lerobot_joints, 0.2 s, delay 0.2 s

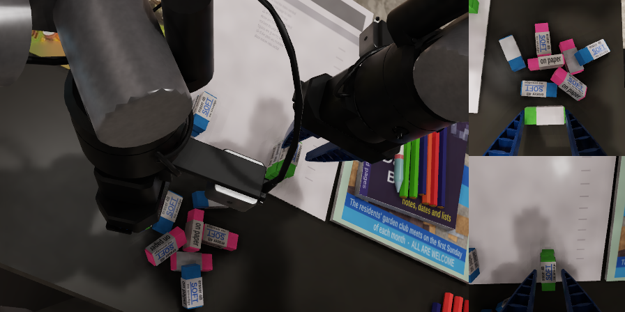R joints -76 -33 78 -70 -75 73 -32, 418 -85 53, 2 -2 -100, -2 -100 2, 29. L joints -40 51 -59 -106 70 53 124, 295 60 28, 1 -50 -87, -100 -5 2, 44. Camera 34 275 708, 43 -36 -83, 25 -83 49
{"right_j1.pos": -76.4, "right_j2.pos": -32.8, "right_j3.pos": 77.9, "right_j4.pos": -69.8, "right_j5.pos": -75.2, "right_j6.pos": 73.3, "right_j7.pos": -31.9, "right_grip.pos": 28, "left_j1.pos": -40.2, "left_j2.pos": 50.7, "left_j3.pos": -59.0, "left_j4.pos": -105.8, "left_j5.pos": 70.2, "left_j6.pos": 53.2, "left_j7.pos": 124.3, "left_grip.pos": 43}

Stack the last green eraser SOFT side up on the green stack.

{"right_j1.pos": -67.0, "right_j2.pos": -52.7, "right_j3.pos": 64.2, "right_j4.pos": -86.4, "right_j5.pos": -91.2, "right_j6.pos": 60.3, "right_j7.pos": -53.7, "right_grip.pos": 29, "left_j1.pos": -35.6, "left_j2.pos": 56.5, "left_j3.pos": -47.5, "left_j4.pos": -110.0, "left_j5.pos": 82.9, "left_j6.pos": 51.6, "left_j7.pos": 97.3, "left_grip.pos": 32}
